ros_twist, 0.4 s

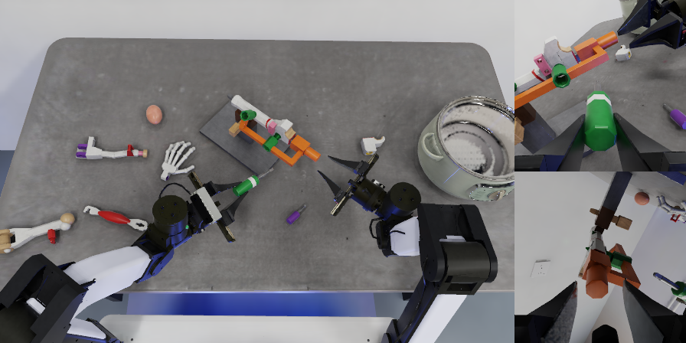R 393 -169 133, 63 78 -1, -72 58 -38, 36. L 325 28 150, 63 -75 -22, -76 -53 -38, 22. Camera -1 4 928, 43 -2 -90, 0 -100 2

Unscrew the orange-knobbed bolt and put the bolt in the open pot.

right_twist: {linear: {x: 0.001, y: 0.003, z: -0.001}, angular: {x: -0.01, y: 0.00, z: 0.00}}
right_gripper: {position: 0.036}
left_twist: {linear: {x: -0.094, y: 0.003, z: -0.205}, angular: {x: -0.26, y: 0.77, z: -0.18}}
left_gripper: {position: 0.000}
